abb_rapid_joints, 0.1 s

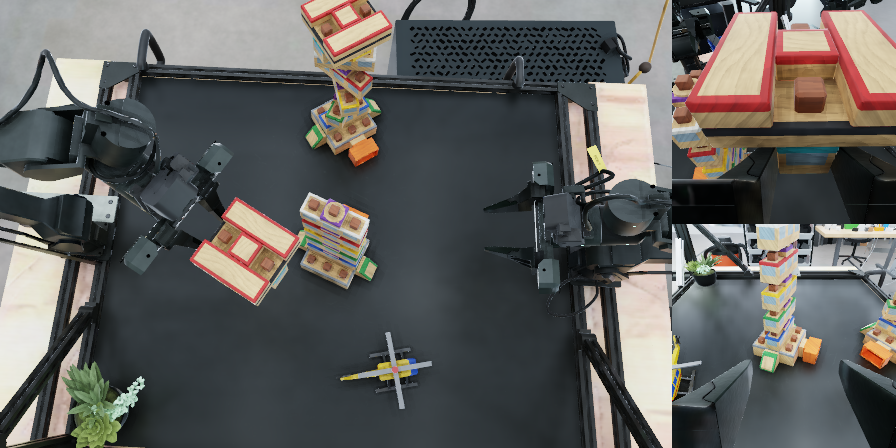R joints 0 14 22 -28 0 0, 3 -235 199, 1 94 -34, 100 -1 -1, 57. L joints 5 59 59 -33 29 18, -60 142 296, -44 -77 -46, -87 50 1, 31. Camera -223 -13 959, 28 2 -96, 5 -100 0
T_ROB_R: MoveAbsJ [-0.5,14.4,22.3,-28.0,-0.4,0.2], vmax, fine, tool0;
T_ROB_R: g_MoveTo 57.1;
T_ROB_L: MoveAbsJ [4.7,59.1,59.5,-33.0,29.5,17.7], vmax, fine, tool0;
T_ROB_L: g_MoveTo 31.0;

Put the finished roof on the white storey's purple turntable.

T_ROB_R: g_MoveTo 57.5;
T_ROB_L: MoveAbsJ [9.8,71.0,68.7,-30.1,30.5,18.5], vmax, fine, tool0;
T_ROB_L: g_MoveTo 0.0;
